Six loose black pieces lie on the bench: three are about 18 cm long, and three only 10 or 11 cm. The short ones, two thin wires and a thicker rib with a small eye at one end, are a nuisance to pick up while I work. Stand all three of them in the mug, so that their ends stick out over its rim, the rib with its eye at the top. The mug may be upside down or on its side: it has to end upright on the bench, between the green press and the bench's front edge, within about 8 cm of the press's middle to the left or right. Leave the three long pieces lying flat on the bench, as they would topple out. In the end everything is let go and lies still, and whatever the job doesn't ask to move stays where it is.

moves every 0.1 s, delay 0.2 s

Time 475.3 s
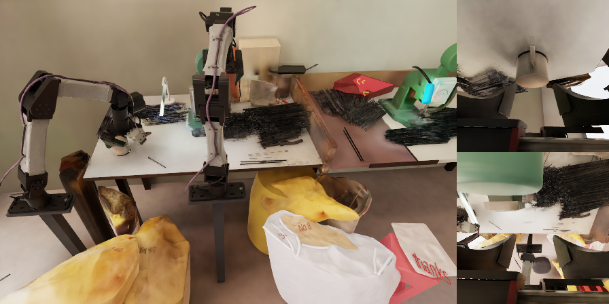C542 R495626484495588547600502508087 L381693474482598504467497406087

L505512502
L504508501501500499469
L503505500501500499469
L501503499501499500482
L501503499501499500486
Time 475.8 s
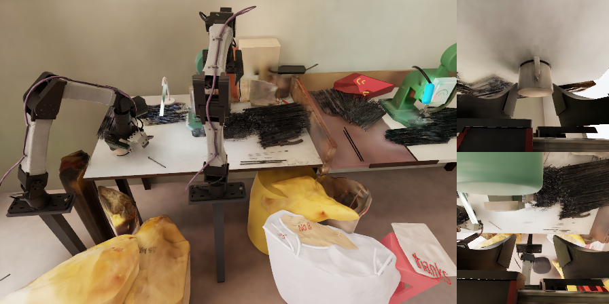C542 R495626484495588547600502508087 L382696475483598505466499406071

L501503500500499500486
L501503500500499499486
L501483499498498492490
L501463498495496485490
L502458497494493479490
L503453496493489474490
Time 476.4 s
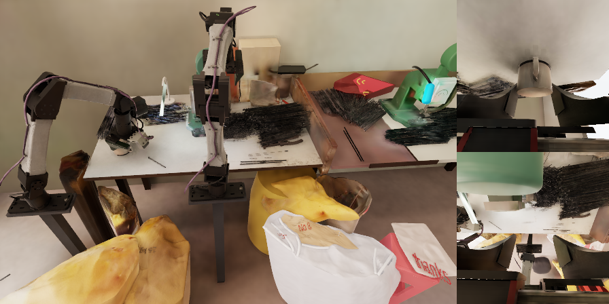C542 R495626484495588547600502508087 L382696474485599503467498406071

L506457495495487472490
L510464493495486471490
L511471492495485471490
L511477491495484471490
L513481494497483470490
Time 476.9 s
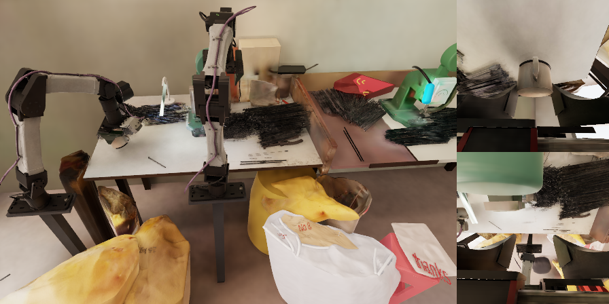C542 R495626484495588547600502508087 L380686474511599497481499402071

L516481497500482469490
L518481501502482468490
L519480504504482467490
L520480508506482466490
L520480509507483466490
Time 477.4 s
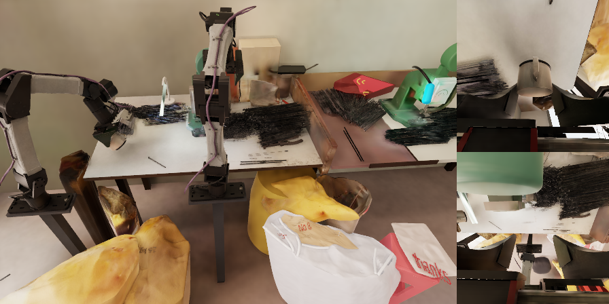C542 R495626484495588547600502508087 L379687470537593497502496400071

L521478511509484465490
L521476515511484465490
L520475516513485465490
L519473519514486465490
L518471520515489466490
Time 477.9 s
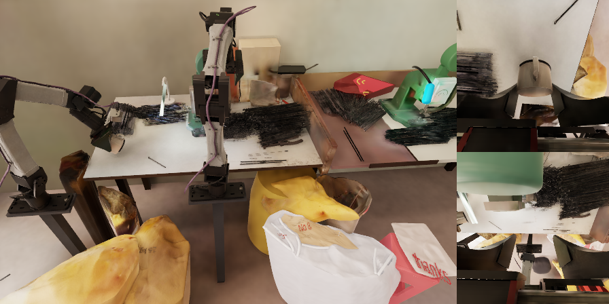C542 R495626484495588547600502508087 L379691467559580511525495403071

L518468522517490467490
L516466522518492468490
L515463521519493470490
L513462521519495472490
L511462520519496473490
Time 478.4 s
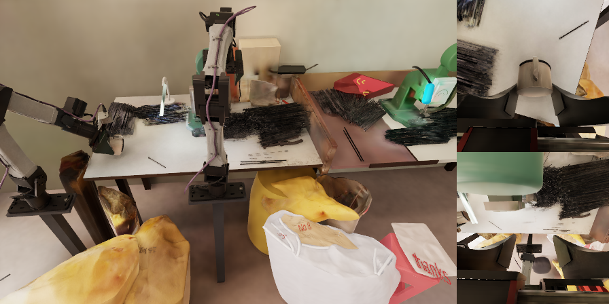C542 R495626484495588547600502508087 L379693468574560529541493409071

L510469519520498474490
L510475518520499475490
L510480516519501478490
L509480515517502483490
L507483511513503488490
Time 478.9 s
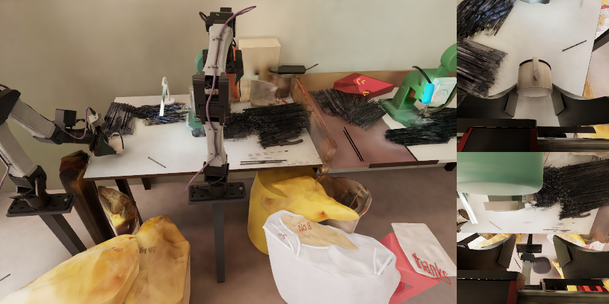C542 R495626484495588547600502508087 L380694471582539541547494412071

L505485509511503491490
L504488506509503493490
L503490504508502494490
L503493503507502494490
L502494502505502495490
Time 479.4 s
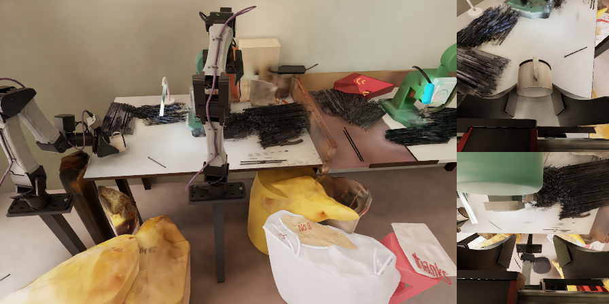C542 R495626484495588547600502508087 L381695473585530544547497412071

L501493501504502495490
L500493500502502496490
L500493499502501497490
L500493499502501497490
L500493499502501497490
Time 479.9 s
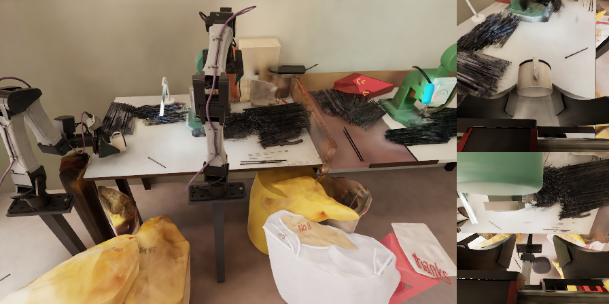C542 R495626484495588547600502508087 L382695474586526544546499411071

L500493500502501497490
L500493500502501497490
L501493500502501497490
L500493500502501497490
L500493500502501497490
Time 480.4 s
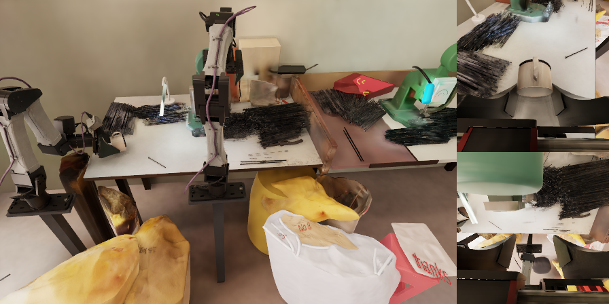C542 R495626484495588547600502508087 L381695473586526544546499411071

L500493500502501497490
L500493500501501497490
L500493500501501497490
L500493500501502497490
L500493500501501497490
L500493500501501497490
L500493500501501497490
L500493500501501497490
L500493500502501497490
L501493500502502498490
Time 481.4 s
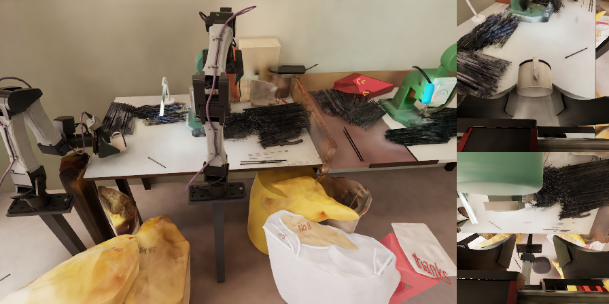C542 R495626484495588547600502508087 L381695473586526544546499411071

L502493500503502498490
L502493500503502498490
L502493500503502498490
L502493500503502498490
L502493500503502498490
L502493500503502498517
L502493501503502498517
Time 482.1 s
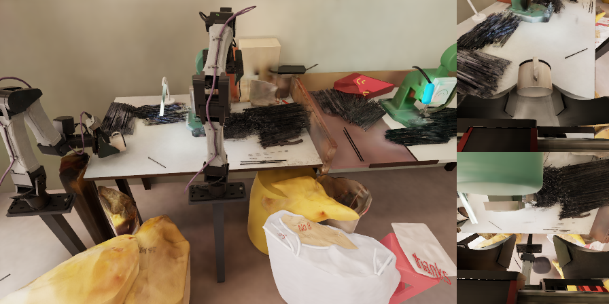C542 R495626484495588547600502508087 L381695473586526545547498412071

L502494501503502499514
L501497501
L501498501
L500498501
L500499502497500507500
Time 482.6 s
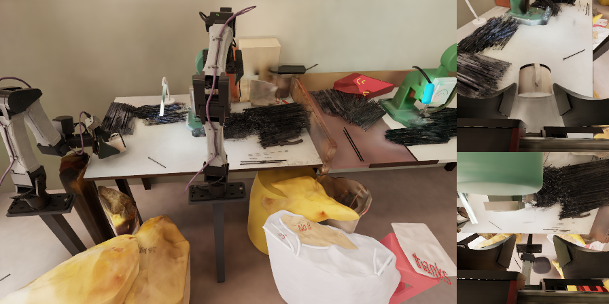C542 R495626484495588547600502508087 L382694473587524544545498411087

L500499502494500515500
L500498503491500521500
L500500504490500526500
L496512498485499529500
L492520492482498532500
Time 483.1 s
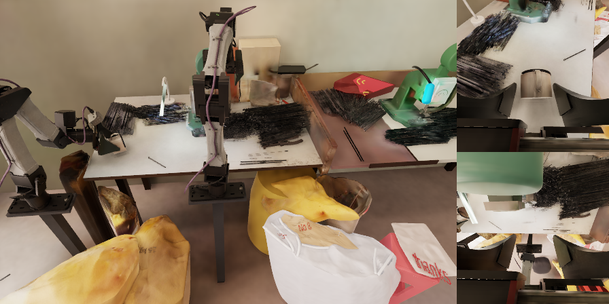C542 R495626484495588547600502508087 L383689476584534542544501410087

L489518490483498532500
L488512490485498532500
L487507492486499532500
L487505492487499532500
L486507491486499533500
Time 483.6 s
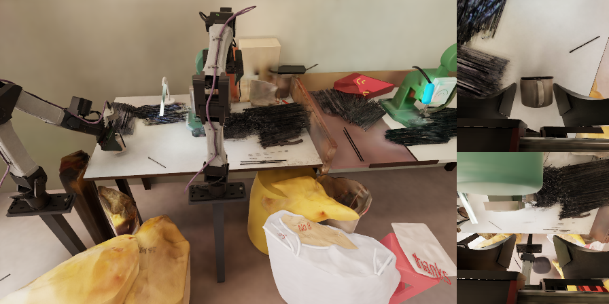C542 R495626484495588547600502508087 L384693476568566533545498411087

L484513488484499534500
L482513487484499534500
L481510487484500534500
L481506487485500533500
L481504487485500533500
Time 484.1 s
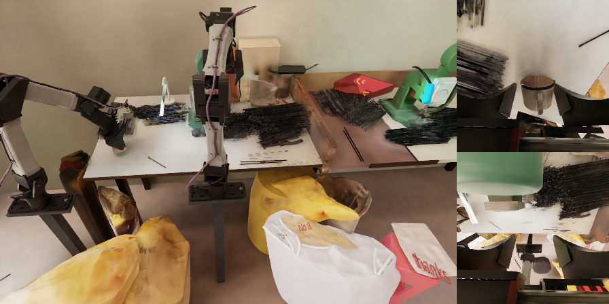C542 R495626484495588547600502508087 L385695477544587521545499411087

L480503486485500534500
L480502485484500534500
L479500484484499534500
L478498483484499535500
L476496482484500535500
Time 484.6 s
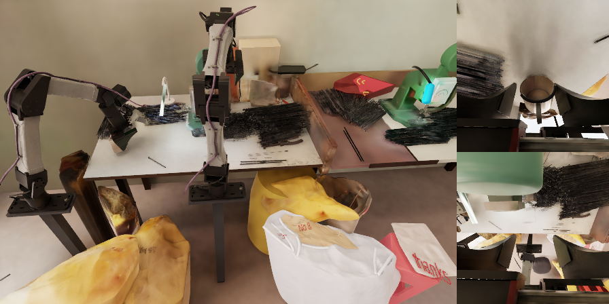C542 R495626484495588547600502508087 L386697478516598507544499410087

L476494482484500536500
L475492481487501529500
L476489481490501522500
L476486481492501516500
L481486486494502513500
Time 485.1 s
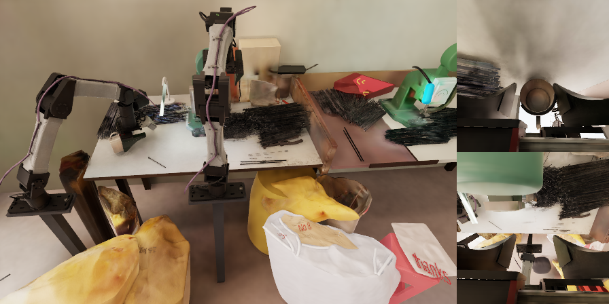C542 R495626484495588547600502508087 L385700477491599494546499411087

L484488488495502511500
L485489489496502510500
L485490490496502510500
L485490490496502510500
L486490490496502510500
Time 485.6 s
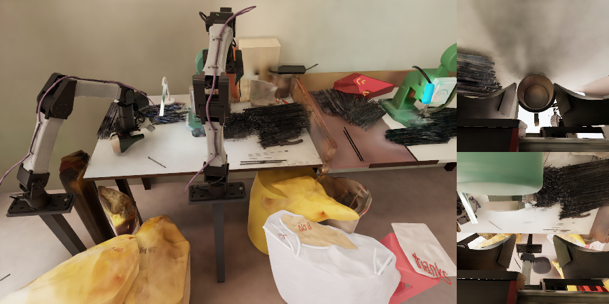C542 R495626484495588547600502508087 L383699476488599492547499412087

L486490490496502510500
L486490490496502510500
L485490490496502510500
L486490490496503510500
L487491490496502509500
L489492490496502508500
L489492490496502508500
L490492490496502507500
L490492490496502507500
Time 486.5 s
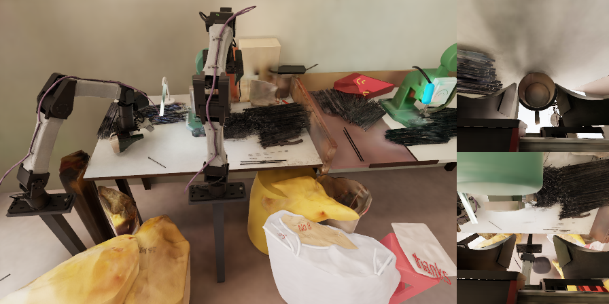C542 R495626484495588547600502507087 L382698476486599493546500411087

L490492490496502507500
L490492490496502507500
L490492490496502507500
L490492490496502507500
L491493490496502506500
L493495492496502505500
L494497494497501504500
L495498496498501503500
L496499496498501502500
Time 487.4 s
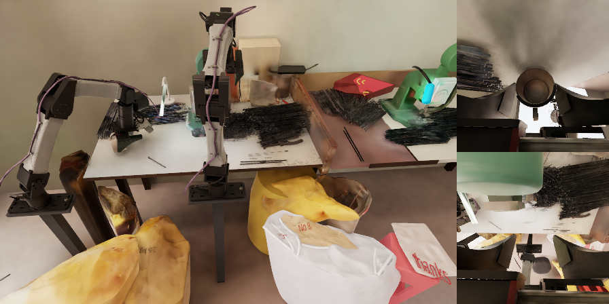C542 R495626484495588547600502507087 L381697475482598491545500411087

L496500496498501502500
L496500496498501502500
L495498495498501502496
L494497494498501502500
L494497494497501502471
L494497494497501502473
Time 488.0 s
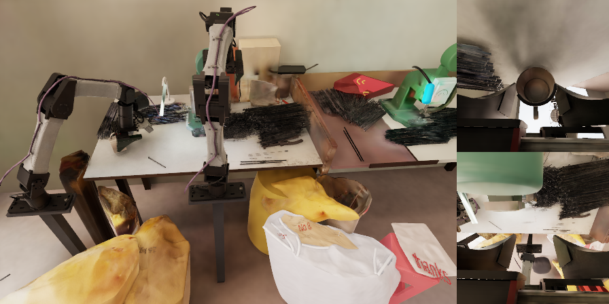C542 R495626484495588547600502507087 L381696475481598491545501411083

L494497495498501502484
L495497494498500502484
L495497494498500502484
L495478492501500494490
L495460490505500487490
L498457483509499480490
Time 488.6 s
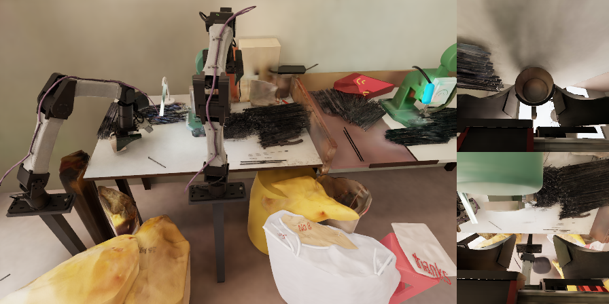C542 R495626484495588547600502507087 L380696475481598491545501411074

L506458482513499473490
L517469481514499470490
L528481482514499469490
L540487483514499469490
L550487484515499469490
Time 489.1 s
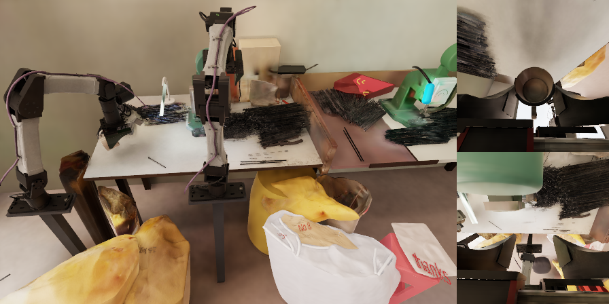C542 R495626484495588547600502507087 L379685465502600503547501412074

L547485490513500473490
L550483493512499473490
L552483495512498473490
L552484492512498474490
L557482491512500474490
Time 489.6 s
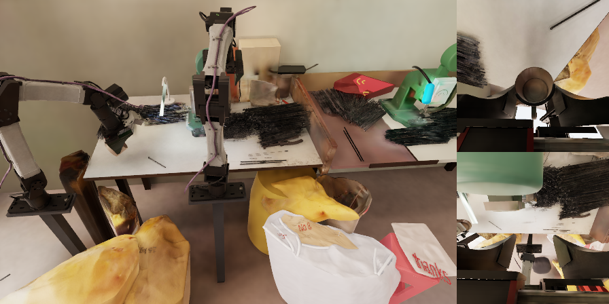C542 R495626484495588547600502507087 L391684457524596514547501412074

L559480494512499473490
L561479497513499472490
L549479501511499476490
L550477504511499476490
L553476506512498476490
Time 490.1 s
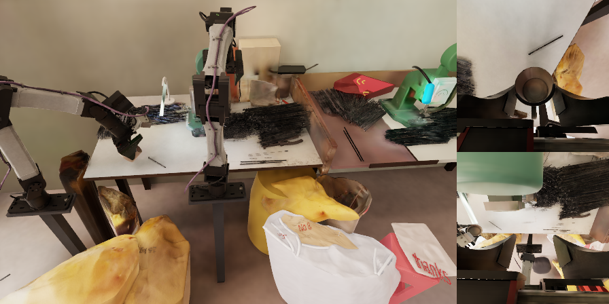C542 R495626484495588547600502507087 L408685450541589521546500411074

L559478504513499475490
L550480504511499478490
L551484507511499479490
L552487510511498479490
L557489510511498478490
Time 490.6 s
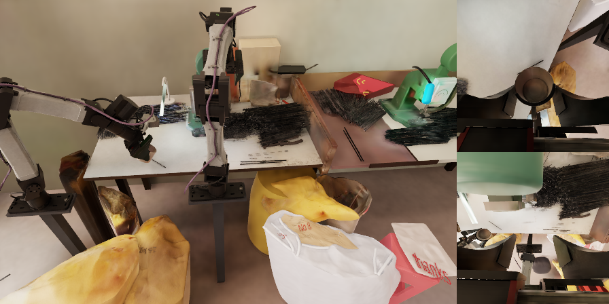C542 R495626484495588547600502507087 L423682448556578528545500411074

L550486508510499479490
L551483512510499478490
L554480516511499476490
L561481517512500475490
L554477515511500477490
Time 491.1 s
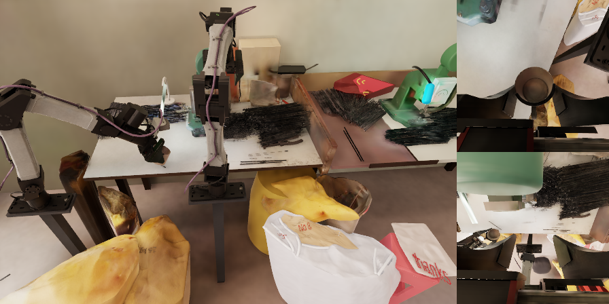C542 R495626484495588547600502507087 L437687449565569533545500411074

L557470521512501475490
L561464527513501472490
L566465531514501470490
L554467526512501473490
L546471526512502473490
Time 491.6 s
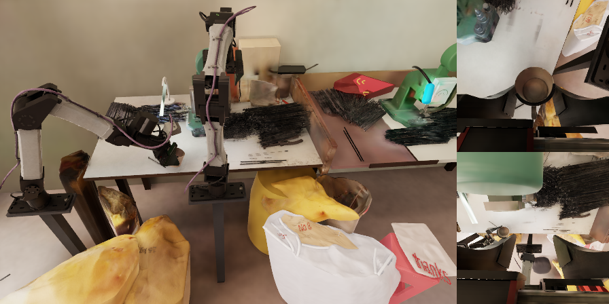C542 R495626484495588547600502507087 L452692453573558536544501410074

L542471526512502473490
L541473526513503473490
L535475525511503475490
L528476521510503478490
L521479515509503482490
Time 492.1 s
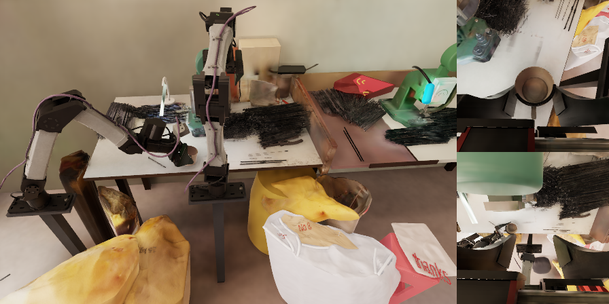C542 R495626484495588547600502507087 L463696459581543540544500410073

L515482510508503485490
L512485507507503487490
L509488506506503489490
L508490505505503490490
L506493505505503491490
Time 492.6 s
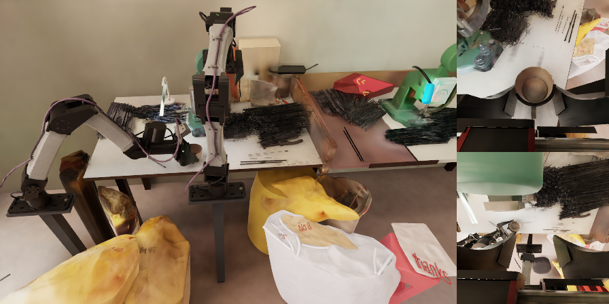C542 R495626484495588547600502507087 L467696462585533542544500410073

L505495504504503492490
L504494503504503493490
L503494503503503494490
L502494503502503495490
L502494502502503495490
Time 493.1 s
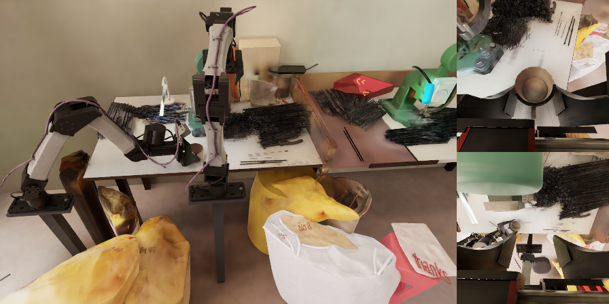C542 R495626484495588547600502507087 L468696463586529542544500410073

L502494502502503495490
L502494502502503495490
L502494502502503495490
L502494502502503495490
L502494502502503495490
L501494502502502496490
L500495501502501497490
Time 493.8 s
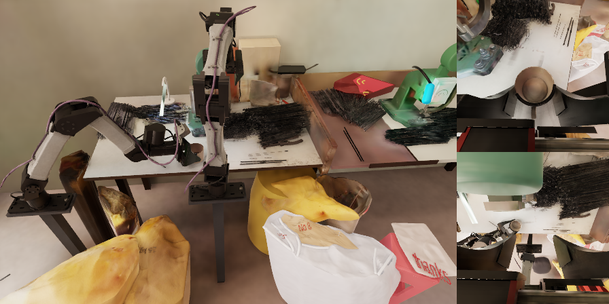C542 R495626484495588547600502507087 L468696463587527541543500410073

L500495500
L500495500
L500495500
L500495500
L500495500
L500495500
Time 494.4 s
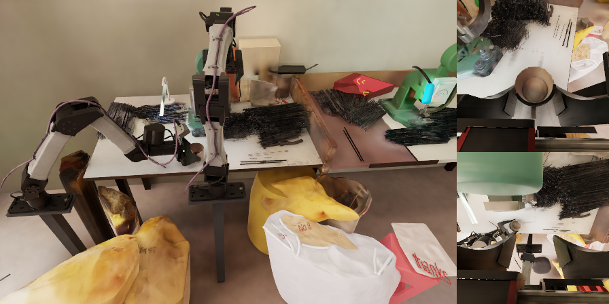C542 R495626484495588547600502507087 L468696463588526540542499409073

L500495500
L501495501
L501496501
L501496501
L501496501
